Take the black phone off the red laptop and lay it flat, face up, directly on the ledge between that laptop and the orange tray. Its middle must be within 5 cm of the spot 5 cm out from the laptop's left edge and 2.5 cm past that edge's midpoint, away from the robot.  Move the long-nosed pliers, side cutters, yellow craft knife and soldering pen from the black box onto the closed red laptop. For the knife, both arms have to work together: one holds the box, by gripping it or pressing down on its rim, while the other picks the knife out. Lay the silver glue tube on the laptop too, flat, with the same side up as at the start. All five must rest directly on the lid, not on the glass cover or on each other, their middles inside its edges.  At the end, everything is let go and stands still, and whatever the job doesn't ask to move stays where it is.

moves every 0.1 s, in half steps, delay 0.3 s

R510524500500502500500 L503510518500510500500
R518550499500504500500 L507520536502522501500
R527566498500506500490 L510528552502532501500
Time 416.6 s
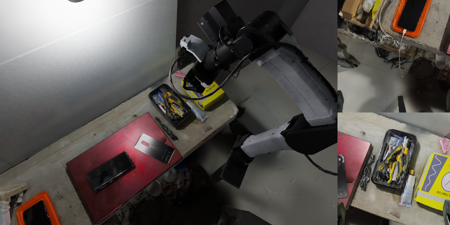C561 R522616347459587527553498585098 L431615194458587525553501585099

R532562498502508504490 L516526559503538503500
R531556499503508505495 L518520561505538504500
R530558498502508504493 L520520562506538502500
R530562498502506504493 L520520562506538502500
R527560498502506504500 L519520559506538502500
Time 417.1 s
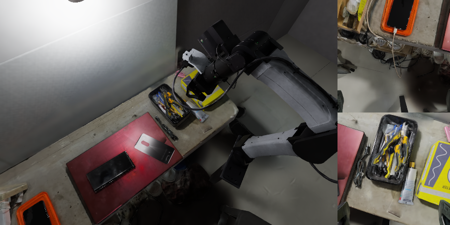C561 R526630347462589527556499583089 L431621200463588530564501577099

R528562497502506504494 L520524562506540502500
R525562497502506504494 L518526563506540502500
R525562497502506504500 L518528563504540501500
R524562499502506504493 L518530563504540498500
R526564500501506506493 L519530566504542498500
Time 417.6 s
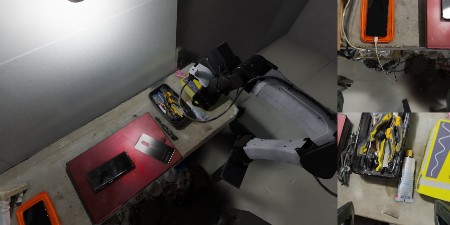C561 R532645346465589529561499579079 L434626211469587539579501561099

R524562499499504504500 L518528563506540499500
R524564499500504503494 L520528565504542501500
R521564499502504504494 L521530566504542501500
R521558499502504504500 L520528562506540499500
R518550499 L523534567504544498500
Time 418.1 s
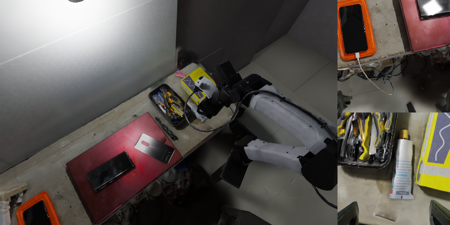C561 R538662346467590529566499575070 L436632222479587546591500541099

R514544501503502505500 L524538576506548499500
R507526501503502505500 L522528562506540499500
R502508501 L522528562506542499500
R496492505503498505500 L525530568506546499500
R495488506505498507500 L519522559506538499500
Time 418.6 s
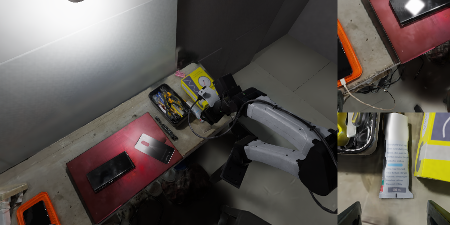C561 R544676346469590530569500573066 L438640234491586550599500517099

R493488505505498507500 L519518566509540502500
R493490505505498507500 L515508577515544504500
R493492505 L513500567513538503500
R496496502 L515506571513542503500
L513506580515546504500
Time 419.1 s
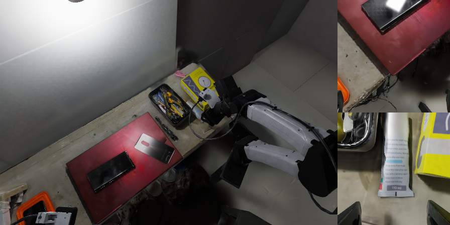C561 R544676345468590530569500573066 L441649243505587549600498494099

L515502568513538503500
L518510571512542502500
L517510578513546503500
L516502567513538503500
L521512566512540502500
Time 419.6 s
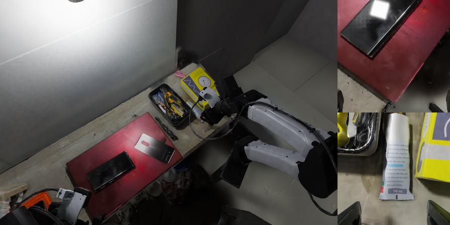C561 R543675346466589531568500573066 L443655255516586547596498471099

L521512573512544502500
L517506565513538500500
L520516568511542499500
L519512569511542499500
L517508565513538500500
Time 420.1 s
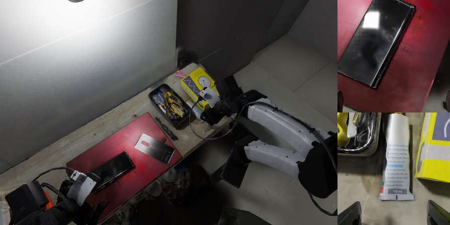C561 R543675346466589531568500573066 L445661266526586544586500450099

L522510559513536500500
L519506553513532500500
L516504554513530500500
L518506548511526499500
L516502538511522499500
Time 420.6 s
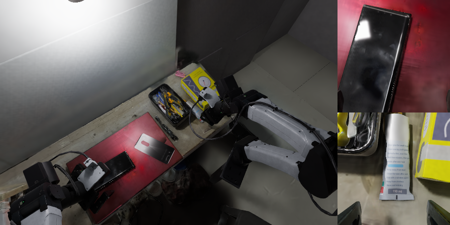C561 R543675346466589531568500573066 L447666276536585538574499432099

L515498533510518498500
L513496531510516498500
L515498533510516498500
L516502531508516496500
L518502532508516496500
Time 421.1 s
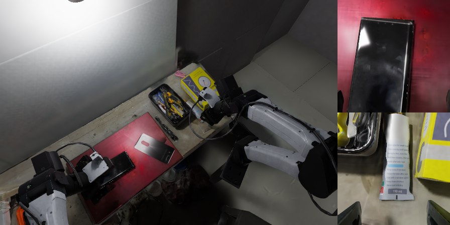C561 R543675346466589531568500573066 L448669281539585534565501424099

L516500528508514496500
L515498523508510496500
L513494518508508496500
L513492516508506496500
L513492516508504496500
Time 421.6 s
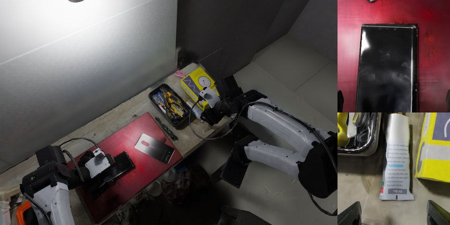C561 R543675346466589531568500573066 L448671284542585532559501419099

L514494514507504495500
L512494510504504495500
L508496509
L503500505
hold
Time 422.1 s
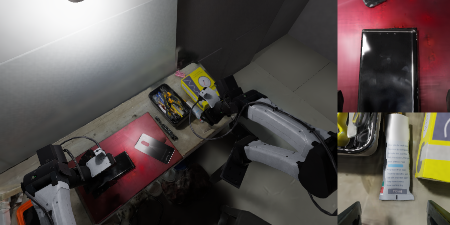C561 R543675346466589531568500573066 L449670286543584533557502418099

hold
hold
hold
hold
hold
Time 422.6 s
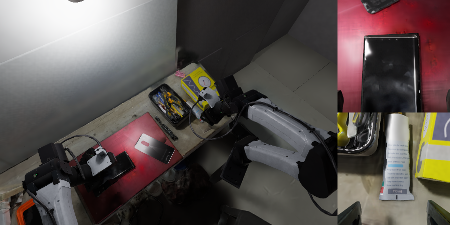C561 R543675346466589531568500573066 L450670287544583533557503418099

hold
R499520507 L496516502499498502500
R496538512 L492528507496496505500
R499540504495502496500 L493530502495496503500
R500542497493502497500 L496540499493496502500
R496534502 L495546496490494502500
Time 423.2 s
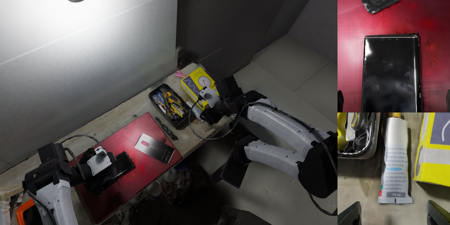C561 R543676347465588533568500573066 L450670287544583534556504418099

R497536500 L496544492490494502500
R500528497494500498500 L496532492492494501500
R500524497494500498500 L498524490492496501500
R496522499 L498518493494496501500
R496524499 L498522493496496502500
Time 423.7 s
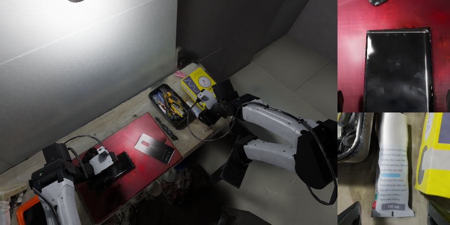C561 R542683349466588533569500573066 L449675289543584534557505418099

R495526496 L498526493494496501500
R497524495 L498520490493496502500
R497522495 L498512493496496502500
R499516494 L498512493496496502500
R499512494 L499508492496496502500
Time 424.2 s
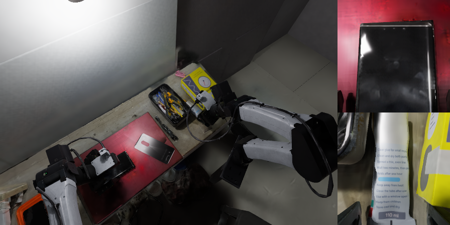C561 R541686350466588533569500573066 L449679288543584533557504418099

R499508494 L498502493
R499508494 L498500493
R499508494 L497496495
R499508494 L497496495
R498506496 L497496495
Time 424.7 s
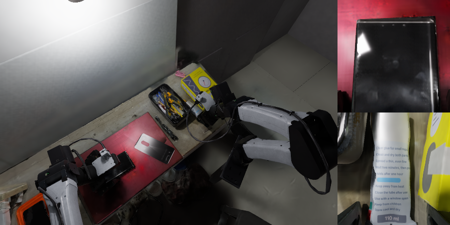C561 R541688350466588533569500573066 L449681288543584533557503418099

R497502497 L497496495
L497496495
L497496497
L498496499
L497496500
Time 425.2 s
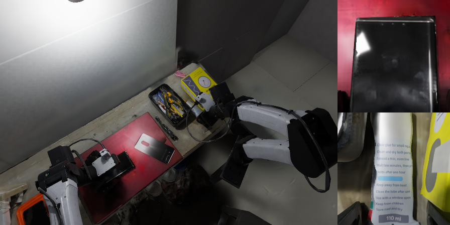C561 R541689349466589531569501573066 L449681288542584533558503419099

L497496500
L499496502
L499496502
L499496502
L499496502
L499496502
L499496502
L499496502
L499496502
L499496502
L499496502
L499496502
L499496502
R500498500501500498470 L499496502500500500462
R500498500501500498470 L499496502500500500462
R500498503500502500485 L497496503503500500481
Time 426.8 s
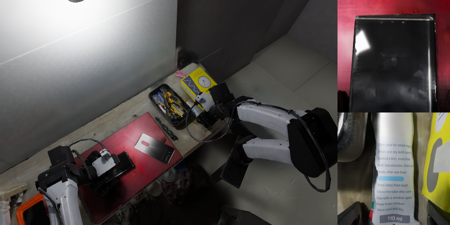C561 R541689349466589531569501572066 L449681288541585532558502419099

R499498502500502500486 L500496503501502498482
R499498502500500500487 L500498503501502498482
R499498502500500500487 L501498506
R512486489 L503492503
R526472477 L504478501
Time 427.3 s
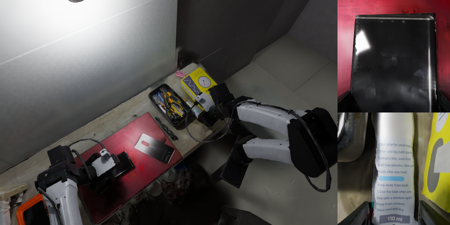C561 R541689349467589531569500572050 L448680287540586532559503419079

R530450475 L504470501
R524436486509498505490 L502474504
R507442503512496507490 L503494503
R493438515514496508490 L503510503
R490442512508496506490 L506520499497500495490
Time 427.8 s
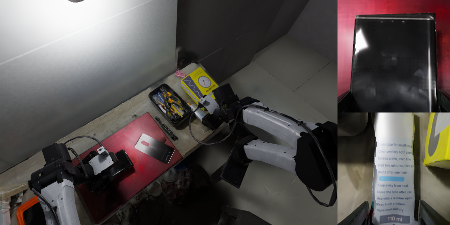C561 R546686343470592527570502571050 L448674288539586533558504419079

R490442512508496506490 L507522498497500495490
R490446515509496508490 L507520498497500495490
R490460512509496508490 L507520495495502493490
R491466511508496506490 L507518495497502495490
R492466509508496506490 L506512499
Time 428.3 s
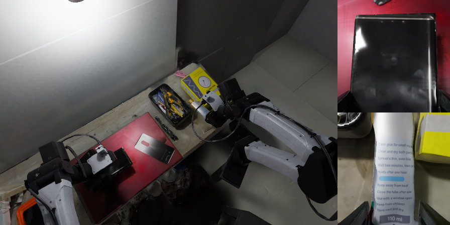C561 R548677343470591529570501571050 L448671288539586534558506419079

R492462509508496506490 L503498500
R492462509508496506490 L502492501
R491462511508496506490 L500488503
R491464511508496506490 L499488502
R492470509508496506490 L499490502
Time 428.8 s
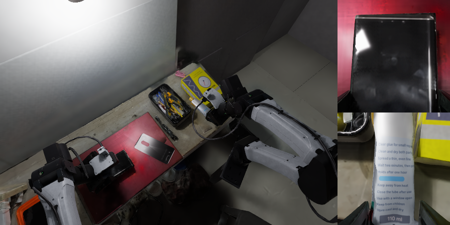C561 R547674343470591529570501571050 L449675287541586531558501419079

R494476508508496506490 L499490502
R494480508506496505490 L500490500
R494480508508496506490 L500488500
R494480508508496506490 L500488500
R494482508508496506490 L499488502
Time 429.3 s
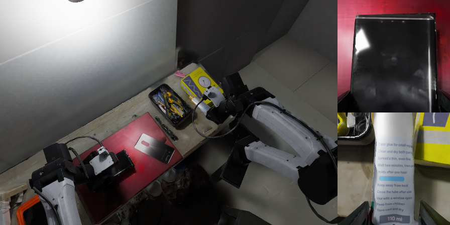C561 R547671343470591529570500571050 L449675287542585531558501419079

R492484507505496507490 L499488502
R495490503 L499488502
R496494502 L499488502
L499492502
L499496502
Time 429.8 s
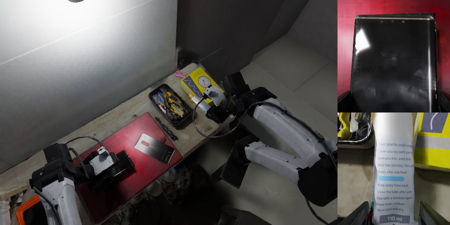C561 R547669344468589531569500572050 L449675287542585531558501419079

hold
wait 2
L488500496500488500490
L478500490498478499490
R478500482 L471500479495464496490
R455500464500496500490 L460500470494452495490
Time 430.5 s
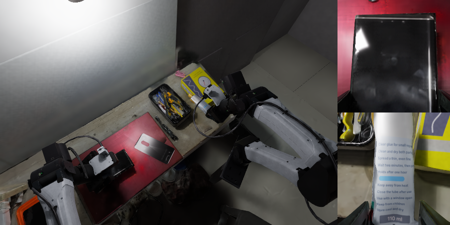C561 R546669344466589531568501573050 L449674288541585533558503419079

R461502469 L464504471492460494490
R462508467500506497490 L465506470491462492490
R457510461498508496490 L467512474491464495490
R448510450498506496490 L466516472491460495490
R470510471498512496490 L472512475490468497490
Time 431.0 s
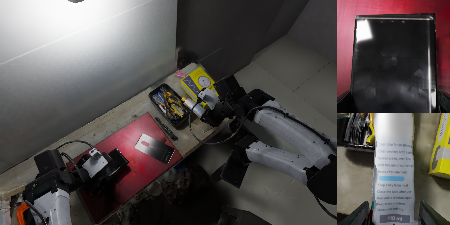C561 R539668339463588529563501578050 L444672286534584542572505431079

R468510477501516496490 L469510475490466497490
R457508471501512496490 L466510475493466497490
R443506459503508497490 L461512472493462497490
R463506476503512497490 L467512474493468497490
R462504477504514498490 L467512474491466498490
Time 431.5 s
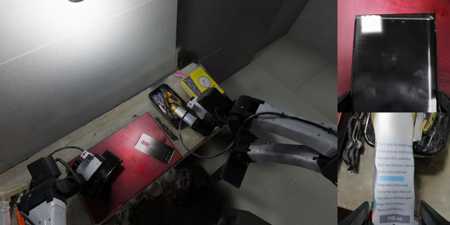C561 R529668329462589526559502581050 L440673284528584547583503444079

R453504472505512497490 L466512475493464499490
R439504461504508498490 L461512472491460498490
R459504477504510498490 L466512472493468497490
R460504476507510498490 L464512471493466497490
R453504470507508498490 L463514473493464499490
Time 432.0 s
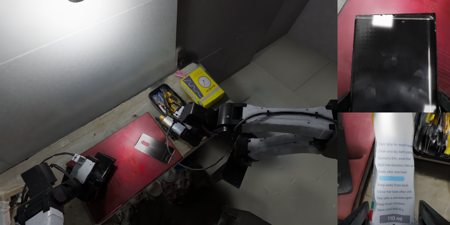C561 R517669319462589523556502583050 L435673281520584551592503460079

R439506458507504498490 L461514472493460499490
R458506476506506499490 L466512475493468499490
R456506475507506501490 L464512471491466498490
R450504470508506499490 L461514472493464499490
R437506457508502499490 L458516469493460499490
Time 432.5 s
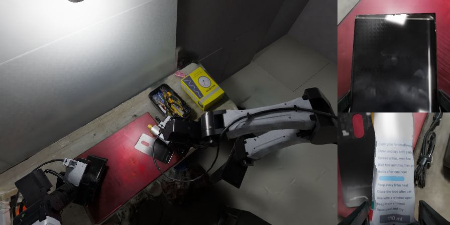C561 R506669310462590522554502584050 L431672279511584553597502477079

R456506472508504499490 L463514473493466499490
R456506472508504499490 L464514471493464499490
R448506469508504499490 L461516472493462499490
R437508457508502499490 L457516468494458498490
R459512472508502499490 L461516472493466499490
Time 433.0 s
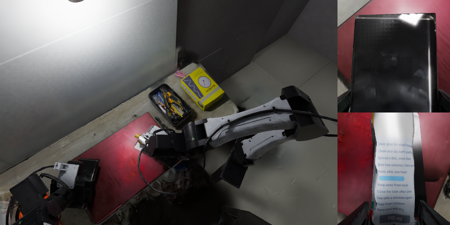C561 R495669301461590521551502586050 L426673276503584554600500494079

R459512472508502499490 L461516469493464499490
R452510467508502499490 L460518470494462501490
R437510454508500499490 L455518467494458501490
R459514467510502498490 L461516469493464499490
R463516470511502496490 L459518467492464501490
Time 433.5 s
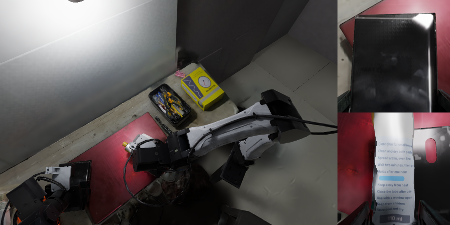C561 R484668293460590519549503587050 L421673274495585553599499511079

R457516468511502496490 L457518468493462502490
R443514456510500498490 L454520465493458502490
R463516470510500498490 L461518466493464502490
R463518470510500498490 L458518466493462502490
R455520467511500496490 L456520465494460501490
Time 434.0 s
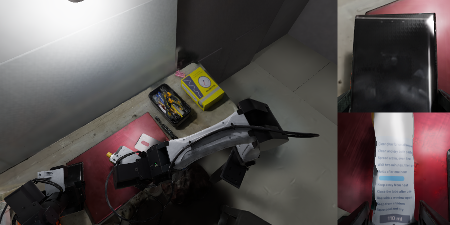C561 R472668283459589518545503589050 L417675272487585551596498528079

R445522456511498496490 L454520465494458501490
R467526471509500495490 L461522466493464502490
R479538481511502496490 L464522468493468502490
R486546489511504496490 L468526469493470502490
R486552489511502496490 L468526469493472502490
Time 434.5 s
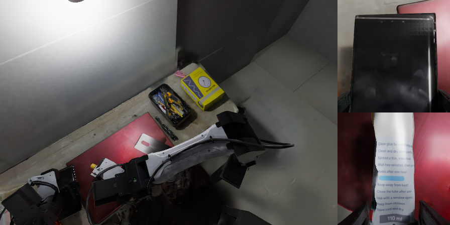C561 R460668274458589516542503591050 L411676269479585548589497545079

R490548490510502498490 L471526469490474502490
R495542496508504499490 L474524472490480502490
R498536499508504499490 L477524474490484502490
R503540503510504498490 L480524477492486504490
R507546503511504496490 L480522477493488502490
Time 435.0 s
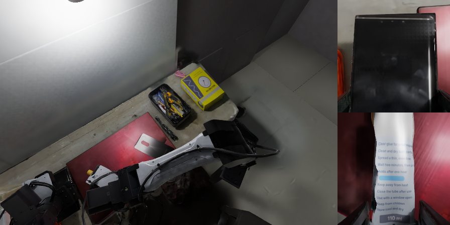C561 R457674271459590516541502591050 L409676268474585545584497554079

R510550503509504495490 L482524478493488502490
R513554506511504493490 L485522480493490502490
R518558507512504492490 L490518487494494501490
R522556508512504492490 L496516492
R524554509512504489490 L500512497
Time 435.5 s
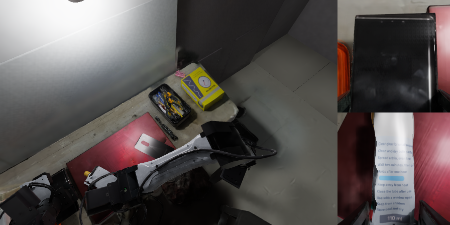C561 R454675270456588515541505591050 L407677266471585543582498558079

R527552508512504489490 L501512498
R525550510512504489490 L502512501
R525548510512504489490 L502512501
R525548510512504489490 L502510501
R524542509510504490490 L502510501
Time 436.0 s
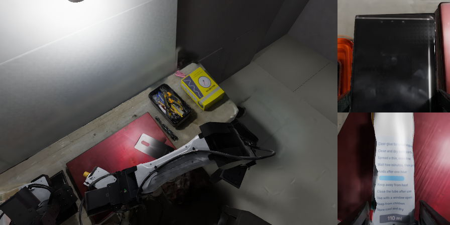C561 R453676270455588515541505591050 L406677265470586542580500560079

R515526507508504496490 L502506501
R505508507
R503502505
R502500504
hold
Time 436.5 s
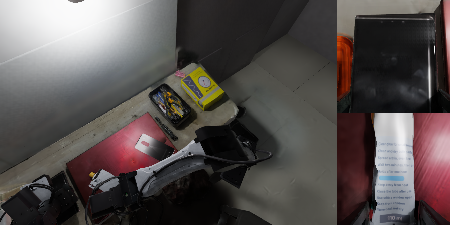C561 R456681270459589519542499591050 L406679264470586541580499560079

hold
hold
R500500503498500499514
R502500501498500499514
R500498500498498499510
hold
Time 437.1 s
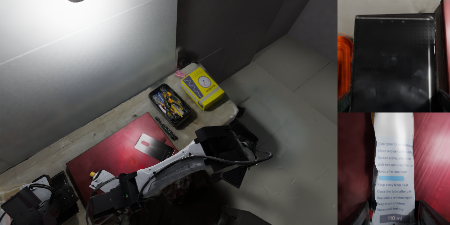C561 R457682270459589520542499591051 L406679264470586541580499560079

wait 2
R500472497 L500514500
R500446497 L500528500
R493416497 L503544497
R484388495495498509500 L506552492
R486388517492506514500 L506548492
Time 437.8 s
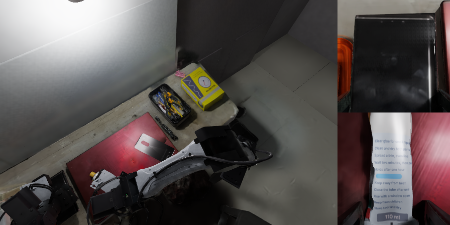C561 R458682271461590521542497590062 L406679265469585542580500560079

R499396540489512514500 L504538495
R508412557488516511500 L503530497
R516436567488520508495 L503520497
R529462569489522504495 L504512495
R541480574490522500500 L504506495
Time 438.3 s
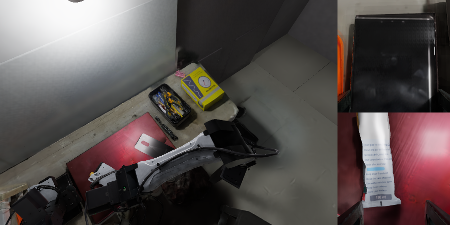C561 R461671276465591523545495589062 L406687265470586541580500560079

R530484552490516500500 L504506495
R528482551490516500500 L504506495
R533482555489518501500 L504506495
R542484569490522500500 L504504495
R530480552490518502500 L504504495
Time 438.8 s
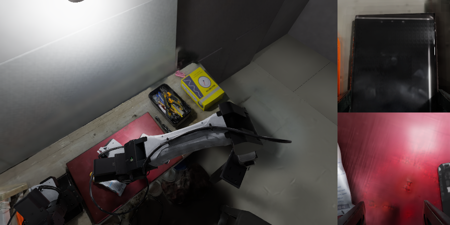C561 R466667290469592524557498582058 L406689265470586542580500560079

R528480551492516504493 L504504495
R533484555490518502493 L504504495
R539486570490520500500 L503504497
R527484553492516501500 L503504497
R528484551492514501500 L503504497
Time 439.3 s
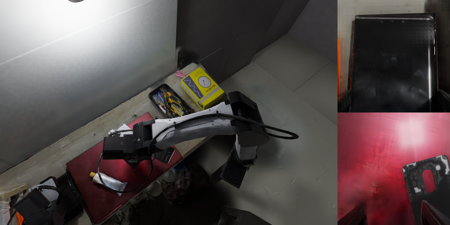C561 R473667302475594524566499575053 L406689265469586542580500560079

R531486553492516501500 L503504497
R540486568490518500500 L503504497
R528484551493512502500 L503504497
R528486548493512502494 L503504497
R533488552493512499494 L503504497
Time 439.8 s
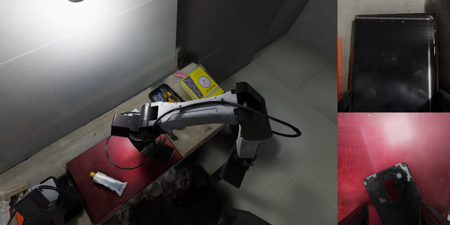C561 R479668316481595523576500565052 L406689265469586542580500560079

R540488568491516498500 L503502497
R530486552494510501500 L503502497
R528486548493510502500
R530486552493510502500
R537488566493514499500
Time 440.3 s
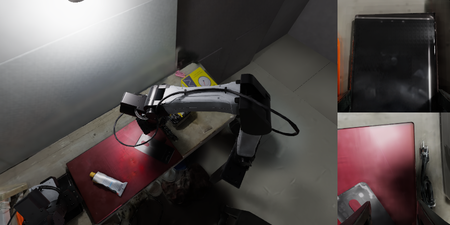C561 R486668330487597522585499553046 L406689265470586542580500559079

R527486550494510501500
R522486546494510501493
R518486548495510503493
R515486555495510503500
R509486553497508503500
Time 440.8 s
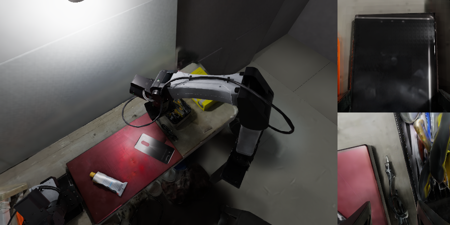C561 R494669342493598519590498543045 L406689265470586542580500559079

R497486539497504503500
R495490532497502503500
R493490528497502503500
R494490526496502505500
R493490525498502506500
